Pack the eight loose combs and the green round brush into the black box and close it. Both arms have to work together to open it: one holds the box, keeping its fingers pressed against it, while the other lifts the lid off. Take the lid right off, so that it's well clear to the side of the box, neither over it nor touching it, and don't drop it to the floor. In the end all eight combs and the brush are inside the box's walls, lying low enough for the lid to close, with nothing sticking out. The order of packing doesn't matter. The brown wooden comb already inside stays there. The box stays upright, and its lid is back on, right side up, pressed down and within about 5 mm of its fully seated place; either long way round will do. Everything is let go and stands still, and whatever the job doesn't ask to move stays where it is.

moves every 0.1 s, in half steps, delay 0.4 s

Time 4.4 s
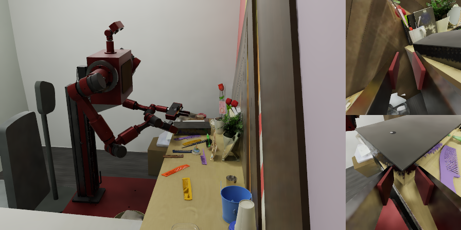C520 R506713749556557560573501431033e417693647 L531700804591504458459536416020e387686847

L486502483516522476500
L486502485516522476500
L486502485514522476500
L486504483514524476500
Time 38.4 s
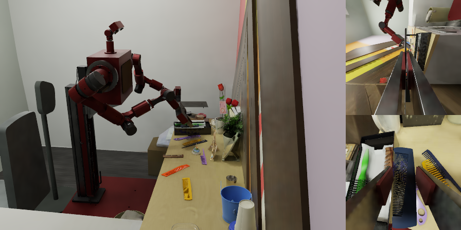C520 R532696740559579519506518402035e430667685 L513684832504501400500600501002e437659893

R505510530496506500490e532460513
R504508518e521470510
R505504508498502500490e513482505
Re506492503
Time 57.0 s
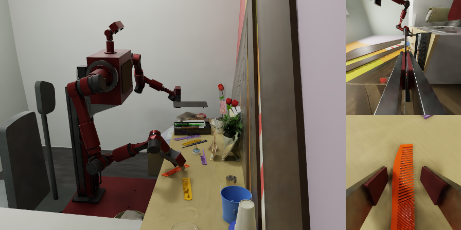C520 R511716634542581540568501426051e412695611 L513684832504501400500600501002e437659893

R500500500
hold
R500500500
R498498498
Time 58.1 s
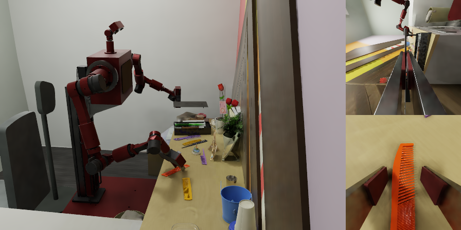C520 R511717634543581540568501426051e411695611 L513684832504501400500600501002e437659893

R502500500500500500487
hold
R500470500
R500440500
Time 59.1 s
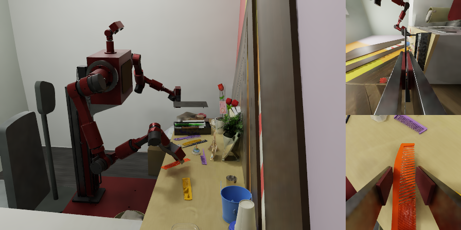C520 R512706638544581538561504421035e418694614 L513684832504501400500600501002e437659893

hold
hold
hold
R505500506e506498503
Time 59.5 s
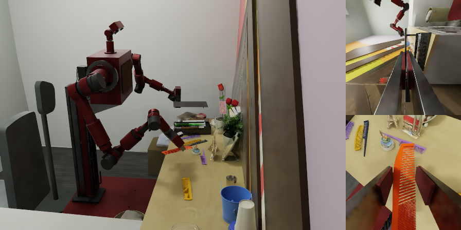C520 R514694649550580534546509412035e424693626 L513684832504501400500600501002e437659893

R517502526504502504490e515496512
R534504555513506507490e529490527
R549502581517510510490e539486542
R557502607517512512490e550478553
R562500632518512514490e555472563
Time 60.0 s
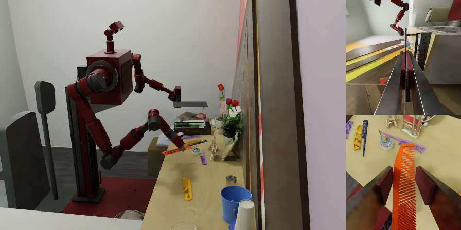C520 R515695650549580534546509412035e425692627 L513684832504501400500600501002e437659893

R560498653516512516490e560464570
R556494669514512515490e560456576
R547492680510512515490e559448580
R535492683505512514490e555440583
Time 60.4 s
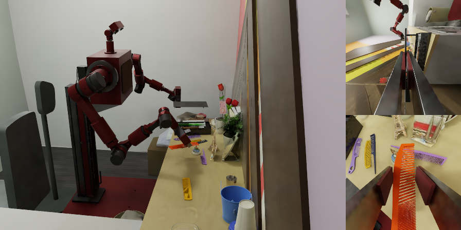C520 R526696669545580540537524410035e434689637 L513684832504501400500600501002e437659893

R523490681499512508490e549436581
R512490672494512505490e543432580
R504492656492512501490e534430577
R498494637489514495490e524432574
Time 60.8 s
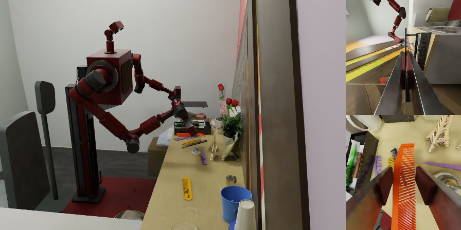C520 R537696706540581543523537410035e446679653 L513684832504501400500600501002e437659893

R496496617489514491490e515436567
R496496597489512489490e510440559
R498496577491510487490e503446552
R500496556490508485490e498456542
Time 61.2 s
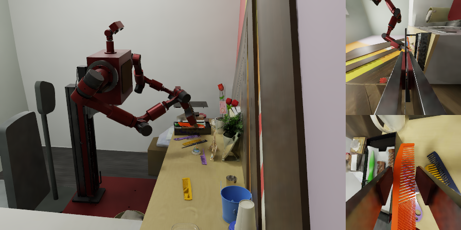C520 R539695741541584535512534406035e454664669 L513684832504501400500600501002e437659893

R500496540493508487490e498464534
R501496528495506490490e497474524
R502496516497502494490e497484514
R501498506e498496504
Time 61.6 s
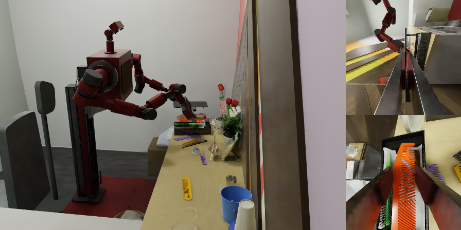C520 R539695761551582524505526403035e456652682 L513684832504501400500600501002e437659893

hold
hold
hold
hold
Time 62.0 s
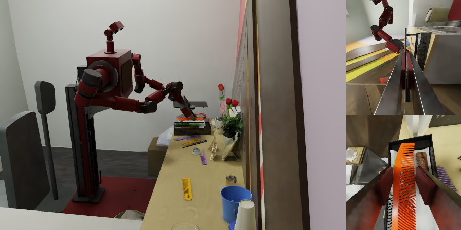C520 R539694766557580520503522403035e456647687 L513684832504501400500600501002e437659893

R500526500e496504500
R500574500e486514501
R498584498e484514502
R498542498e492506501
R500508500
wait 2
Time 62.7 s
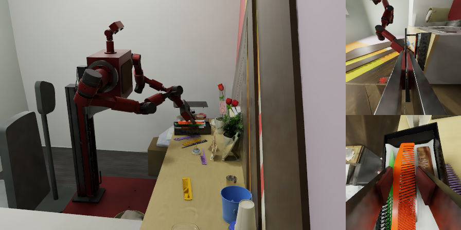C520 R539704766557580520503522403035e455649687 L513684832504501400500600501002e437659893

hold
hold
R500500500500500500514
R500500500500500500506
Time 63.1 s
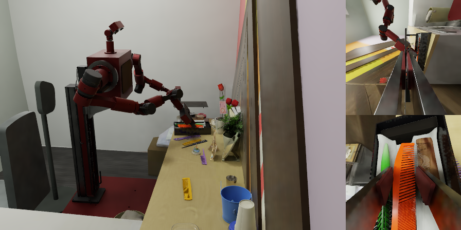C520 R539707766557580520503522402035e454650687 L513684832504501400500600501002e437659893

hold
hold
hold
hold
hold
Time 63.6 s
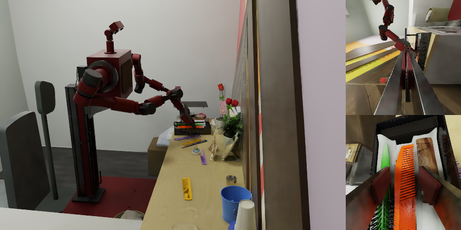C520 R539707766557580520503522402042e454650687 L513684832504501400500600501002e437659893

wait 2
R500466500
R500430500
R497424470494486497500
R492430441485474496500
R490436429483472496500
R491436431485472496500e506534459
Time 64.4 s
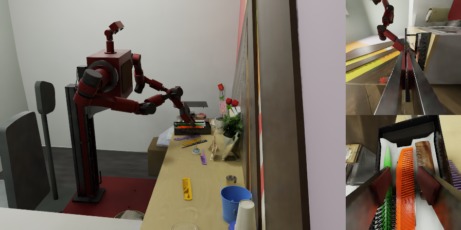C520 R539702766557580519502522402041e454650686 L513684832504501400500600501002e437659893

R496464460492486499500e496518484
R499494490
hold
hold
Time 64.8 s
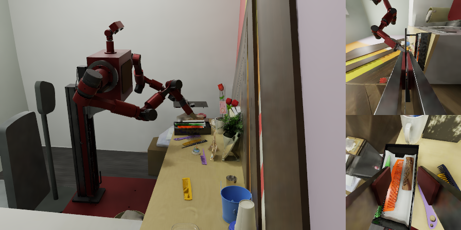C520 R537686754556580522522511403041e457655678 L513684832504501400500600501002e437659893

hold
R506516481498496498500e500518480
R513558434494486497500e497556436
R508602385487474495500e486592387
R483628361481468496500e469604360
R462624373481470496500e456590368
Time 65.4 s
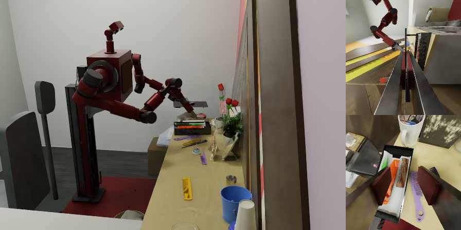C520 R537683750555580523526509404041e456659674 L513684832504501400500600501002e437659893

R463584415488480499500e462558409
R482536464496492500500e484522461
R497506494
hold
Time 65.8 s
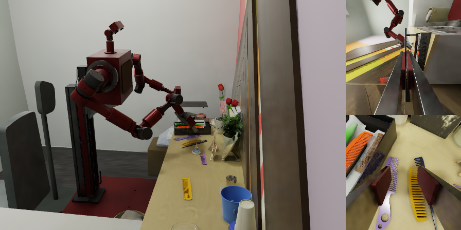C520 R537701731554581525543499410041e454674656 L513684832504501400500600501002e437659893

hold
hold
R500502500500500500507
R500506498500500500507
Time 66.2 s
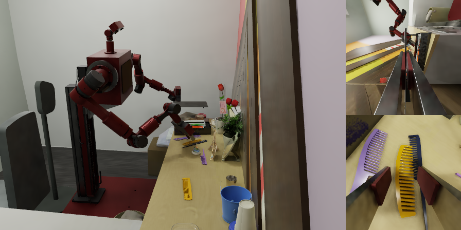C520 R532712720552581526551495414041e449681644 L513684832504501400500600501002e437659893

R500504498
R502504500
R502506500
hold
R500504498
R500506498
